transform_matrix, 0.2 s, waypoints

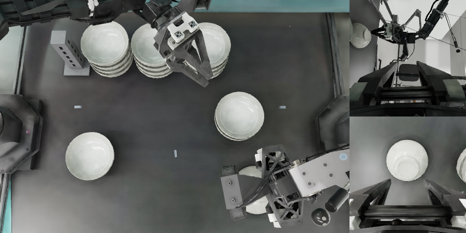R -128 -199 101, -2 1 -100, 99 16 -2, 64. L 59 -51 266, -76 -64 -11, -8 -8 99, 37. Camera -162 -4 799, 26 1 -96, 1 -100 -1
right matrix: -0.162 0.987 -0.020 -0.128 0.987 0.162 0.005 -0.199 0.008 -0.019 -1.000 0.101; gripper: 0.064
left matrix: 0.641 -0.077 -0.764 0.059 -0.767 -0.084 -0.636 -0.051 -0.016 0.993 -0.113 0.266; gripper: 0.037

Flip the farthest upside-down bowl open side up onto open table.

right matrix: -0.166 0.986 -0.003 -0.130 0.986 0.166 0.001 -0.197 0.002 -0.002 -1.000 0.099; gripper: 0.065
left matrix: 0.637 -0.081 -0.766 0.060 -0.770 -0.080 -0.633 -0.051 -0.010 0.993 -0.114 0.266; gripper: 0.038
